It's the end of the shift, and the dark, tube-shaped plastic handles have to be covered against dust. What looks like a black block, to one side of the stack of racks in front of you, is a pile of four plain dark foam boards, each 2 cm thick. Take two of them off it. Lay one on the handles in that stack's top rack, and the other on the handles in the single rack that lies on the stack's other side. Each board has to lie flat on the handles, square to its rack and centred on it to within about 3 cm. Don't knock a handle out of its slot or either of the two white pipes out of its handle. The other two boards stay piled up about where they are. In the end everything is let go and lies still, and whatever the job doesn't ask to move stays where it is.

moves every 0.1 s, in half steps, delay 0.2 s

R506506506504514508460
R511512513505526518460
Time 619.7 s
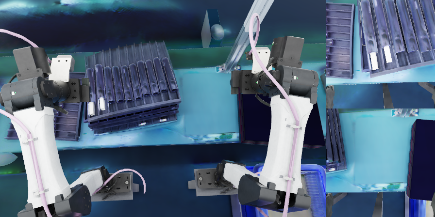C569 R565653332497588547600502503090 L429654325500588547600500502090

R529536516506548530479
R541548518510562539500
R557570513511578547500
R567578512513588551500
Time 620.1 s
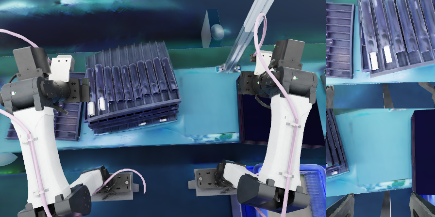C569 R570661331497590544598512482050 L429654325500588547600500502090

R575586513517594551500
R579588517521596551500
R581592519523596549500
R583592519525596548500
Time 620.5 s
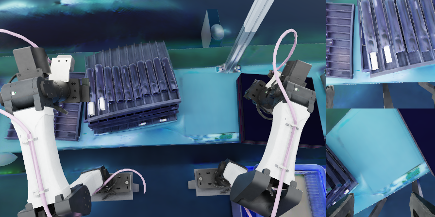C569 R581678328497590542577529443050 L429654325500588547600500502090

R585596517527594546500
R585600513527594546500
R594590510531596544500
R604578508536598538500
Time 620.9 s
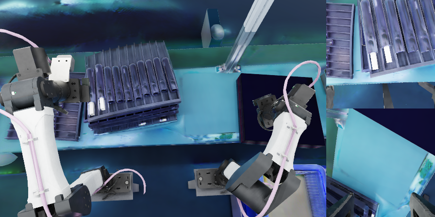C569 R594701323498588547522546414050 L429654325500588547600500502090

R612576509540596530500
R616582507543594523500
R564596506531570518500
R516600507521546515500
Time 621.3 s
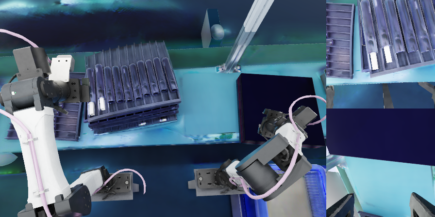C569 R605718318505585552473552419050 L429654325500588547600500502090

R479576511511520511500
R467554514506506508500
R487518519508502500500
R501502518508500496500
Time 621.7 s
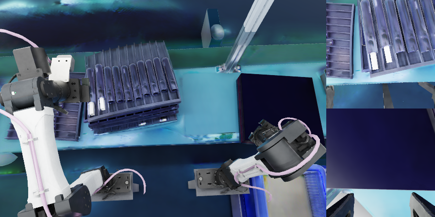C569 R603738314506585552446547430050 L429654325500588547600500502090

R507496512506502496500
R505496510
R502498508
R500500508
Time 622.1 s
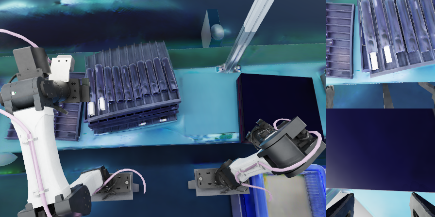C569 R603738316507584554446549432050 L429654325500588547600500502090

R500500506
R498500504
hold
hold
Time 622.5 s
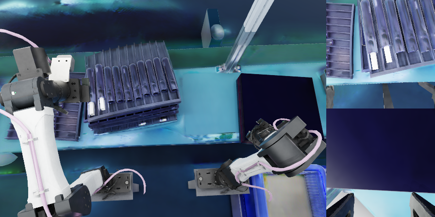C569 R603738316507583555446550432050 L429654325500588547600500502090

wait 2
R498506500
R498512500
R498516500
R500516500
R502514502
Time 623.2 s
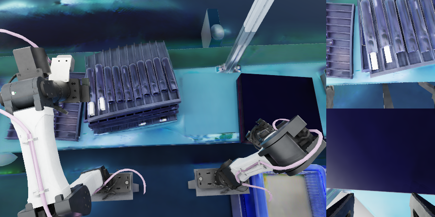C569 R603740316507584555446549432050 L429654325500588547600500502090

R504512504
R502514502
R502514502
R502514502
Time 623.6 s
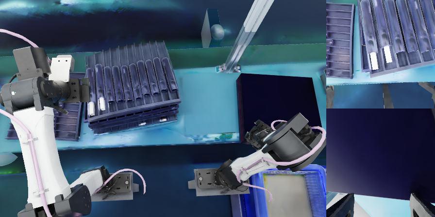C569 R603742316507584555446549432050 L429654325500588547600500502090

R502514502
R500500500
R500500500
R500498500
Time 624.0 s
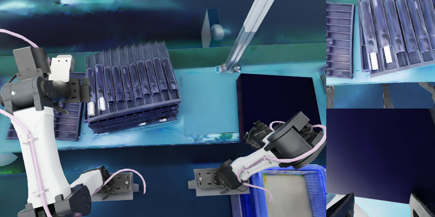C569 R603743316507583555446549432050 L429654325500588547600500502090

R500498498
R500496498
R500494496
R498494496
R498492494
R498494494
R498494494
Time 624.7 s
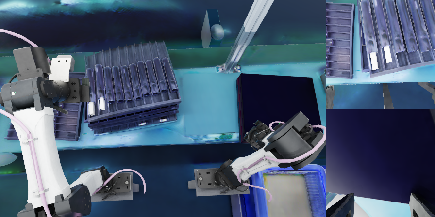C569 R603743316507583555446550432050 L429654325500588547600500502090

R498496494
R498496494
R476488497
R452482499
R440494500
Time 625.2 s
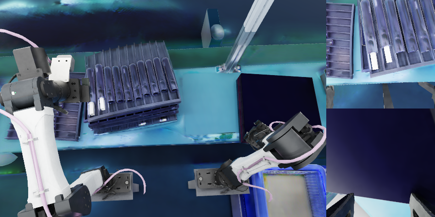C569 R602742316507583556446550432050 L429654325500588547600500502090

R446508503
R480524501496506500500
R506528502498508496500
R544520499500510492500
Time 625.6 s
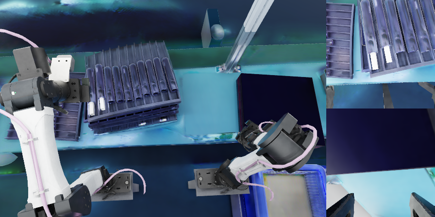C569 R590743316502584555447547430050 L429654325500588547600500502090

R566506496503512490500
R587494481503508482500
R594490470501498476500
R587496457495488476500
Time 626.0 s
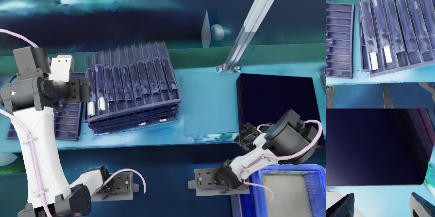C569 R596746314507584554443548433050 L429654325500588547600500502090

R587498453492484473500
R591500453490482471500
R591502453488480471500
R587504457488482473500
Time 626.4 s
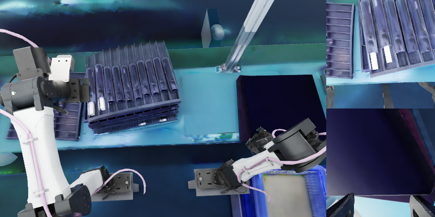C569 R607745308513583555448553433050 L429654325500588547600500502090

R584502463487482475500
R568502472489484479500
R553502479489488483500
R519500481493490488500
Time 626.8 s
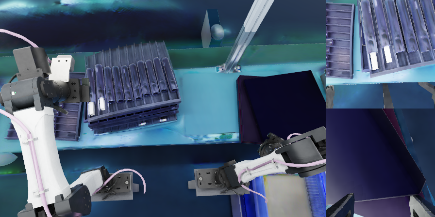C569 R620745301519583553459555428050 L429654325500588547600500502090

R495500482494494492500
R493500484494498494500
R497498488496498494500
R514490495497500490500
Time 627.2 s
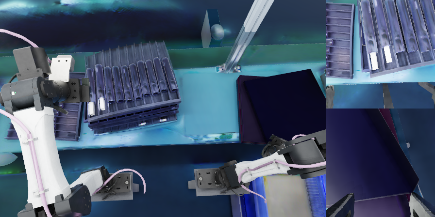C569 R619746299518584552462554425050 L429654325500588547600500502090

R518488495499500490500
R518490495499500490500
R516492495498500492500
R512494497498500494500
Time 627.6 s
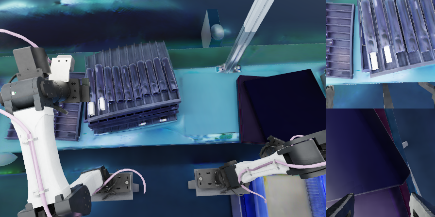C569 R619746299518584551463554425050 L429654325500588547600500502090

R510496497
R506496498
R504498498
R504498500
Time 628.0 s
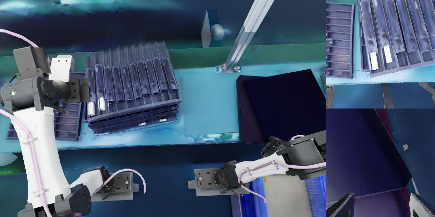C569 R621745299520584551464555424050 L429654325500588547600500502090

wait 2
R494518508514490493500
R487536511531480486500
R488544491551482479500
R492536471568486476500
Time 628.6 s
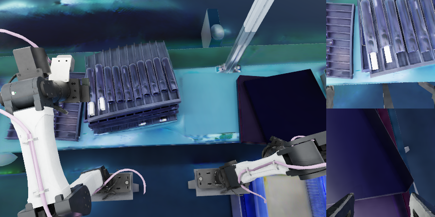C569 R622747298523581555468559426050 L429654325500588547600500502090

R524502475580484465500
R535492476576482464500
R544486497574472466500
R541484514574464468500
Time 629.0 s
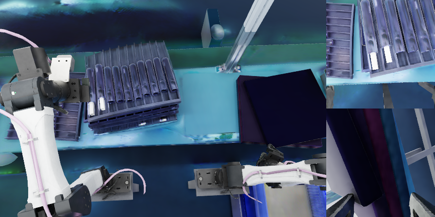C569 R623752292527553581476585453050 L429654325500588547600500502090

R516480541569458480500
R482480559566454494500
R460480564552460507500
R458482558539468512500
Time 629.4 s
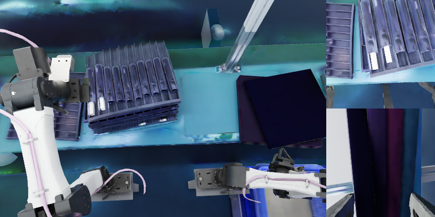C569 R636753292523527593499596473050 L429654325500588547600500502090

R456486537527480516500 L518500507505494490500
R461492520521490517500 L537498514507488480500
R467498510515494517500 L577500521512488467500
R469500508513496515500 L609496525517490455500
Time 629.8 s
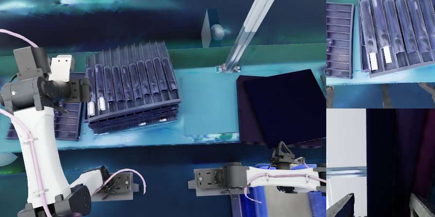C569 R635750300509513599504599487050 L430654326501588547600497504090

R471502508511496515460 L647496523517496445500
R473502508511496515460 L667492522516498439500
R476504507509496513469 L681492521514502435500
R486504505506498506480 L683492523510502430500
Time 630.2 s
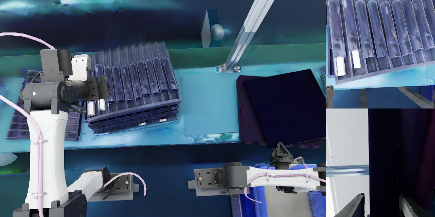C569 R633750300508509599500600490021 L451657328519584550597477502090

R494488502500500504481 L685488523506500430500
R498470500498500502481 L687482523504500428500
R490432493498502500490 L689476519502502428500
R491394489496504496490 L687480519498502428500
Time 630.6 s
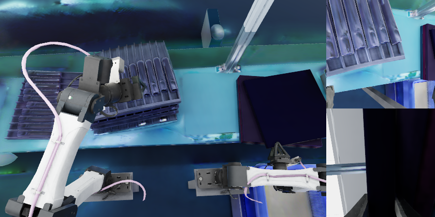C569 R631749300507506600499600494020 L480660329546575549586450496090

R461364486495506484490 L687480517494502428500
R437350482496508472490 L690476513492504427500
R439340486500504474490 L688470511492504425500
R458338493499502480490 L686464509493502423500
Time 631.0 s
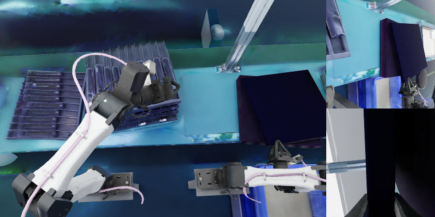C569 R622733300508511599498599489019 L510664328567560543568426497090

R474330500503500490490 L682460507491502421500
R468326506504500506490 L680454507491500417500
R455324509509498515490 L672462502489500419500
R447324513513498521490 L666472498487498421500
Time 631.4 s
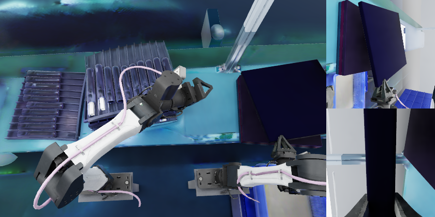C569 R617711299510513599507599487019 L535666327582543536546411502090

R447338513513496521490 L662502498486498439500
R455348509513498519490 L662522502485498453500
R470376506513498513490 L651500515494500464500
R476402505511498511490 L637480522500500468500
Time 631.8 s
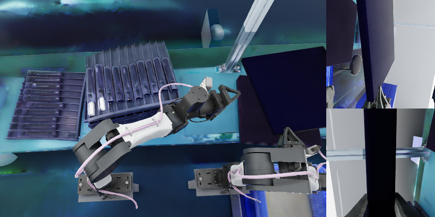C569 R609684301508513599502599487019 L566678324592525530521403514090

R486434503512498507490 L614462533506498474500
R494450502512500501490 L604462538505496480500
R498458500510500493490 L588474535505496488500
R502460500511500489490 L576492529
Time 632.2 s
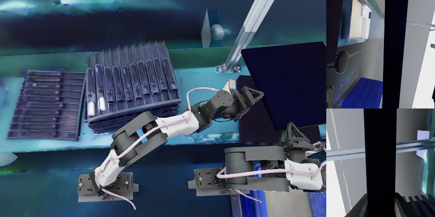C569 R606677302506513599492599487019 L587679328595514529510402514090

R502460500511500487490 L545506515
R504462500511500485490 L524512507
R504464500511500487490 L508510502
R506468500511500487490 L506504504
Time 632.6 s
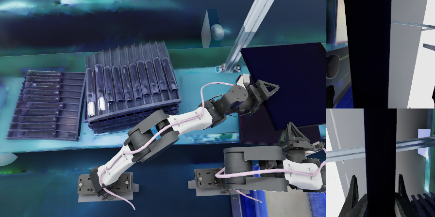C569 R606676302507513599492599488019 L595678331595512530508401513090

R506474500511500491490 L508500502
R504480500510498495490 L508500502
R502482500510498497490 L506500502
R500484500510498499490 L504500500
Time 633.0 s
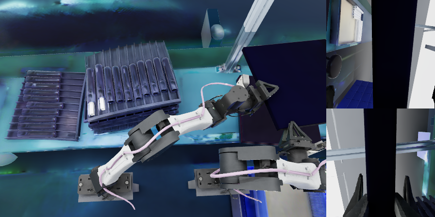C569 R607674302508512599496599488019 L596678332594512530508401514090

R496488500510498501490
R494490502510498503490 L502496500
R496488502510498503490
R498486502510500501490
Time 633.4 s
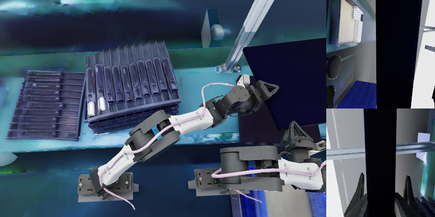C569 R607674302507512599498599488019 L596678332594512531508401514090

R498486502510500501490
R498486502510500501490
R496486502510498499490
R494490502510498501490
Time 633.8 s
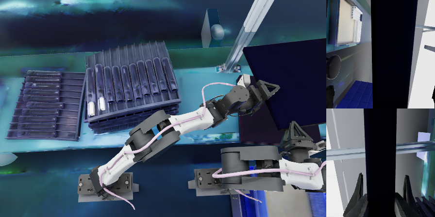C569 R607674302507512599497599488019 L596678332594512531508401514090

R494490502510498501490
R494490502510498503490
R494490502510498503490
R494488502510498501490
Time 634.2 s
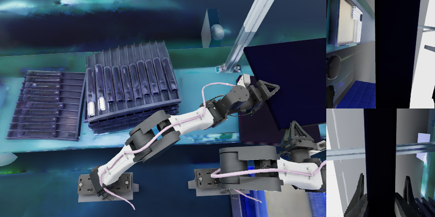C569 R607674302508512599498599488019 L596678332594512531508401514090

R496488502510498501490
R496486502510498501490
R498486502510498501490
R498486502510498501490
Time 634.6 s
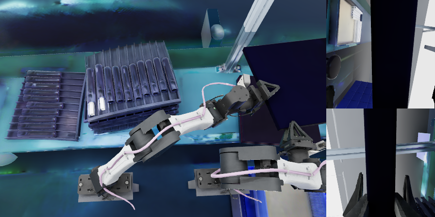C569 R607674302507512599498599488019 L596678332594512531508401514090

R498484502510498501490
R498484500510498499490
R498484500510500499490
R500482502510500499490
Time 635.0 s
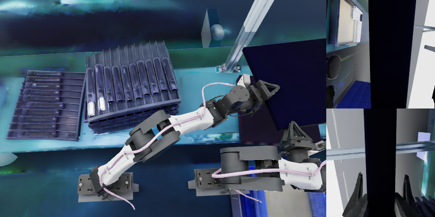C569 R607675302507512599497599488019 L596678332594512531508401514090

R500480502510498499490
R498480502510498497490
R498482500510500497490
R500482500510498499490
